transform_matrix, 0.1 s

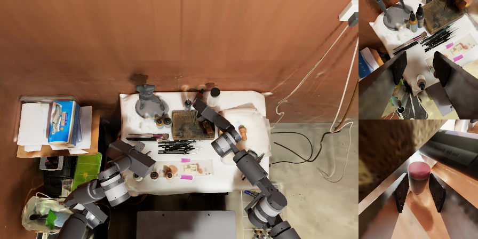R 682 -55 35, 65 39 -65, 27 69 67, 31. L 439 176 178, 38 -23 -90, -52 -86 0, 43. Camera 228 39 1322, 28 0 -96, 0 -100 0
right matrix: -0.711 0.268 0.649 0.682 0.613 0.689 0.387 -0.055 -0.344 0.673 -0.655 0.035; gripper: 0.031
left matrix: 0.770 -0.515 0.376 0.439 -0.463 -0.857 -0.226 0.176 0.439 0.000 -0.899 0.178; gripper: 0.043

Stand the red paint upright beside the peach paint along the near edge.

right matrix: -0.710 0.267 0.651 0.682 0.614 0.687 0.388 -0.056 -0.344 0.675 -0.652 0.035; gripper: 0.027
left matrix: 0.770 -0.516 0.376 0.439 -0.463 -0.857 -0.226 0.176 0.438 0.000 -0.899 0.178; gripper: 0.042
